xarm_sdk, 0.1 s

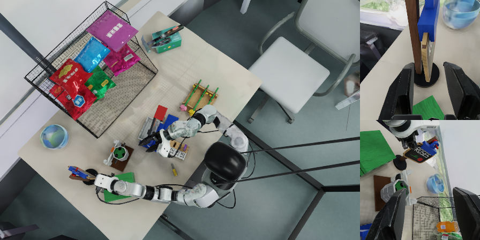R 325 125 287, 47 82 -34, 61 -2 79, 48. L 436 365 170, 85 34 -40, 36 -93 -3, 30. Camera 93 189 1331, 17 -23 -96, -80 -60 0
right.set_servo_cartesian([324.8, 125.4, 286.8, 113.2, -30.5, 138.0])
right.set_gripper_position(493)
left.set_servo_cartesian([436.4, 365.3, 170.4, -176.3, -66.3, 17.4])
left.set_gripper_position(310)

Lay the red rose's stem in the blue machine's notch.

right.set_servo_cartesian([324.7, 125.5, 286.8, 113.2, -30.4, 138.1])
right.set_gripper_position(498)
left.set_servo_cartesian([405.3, 343.7, 190.9, -179.6, -68.4, 17.7])
left.set_gripper_position(308)
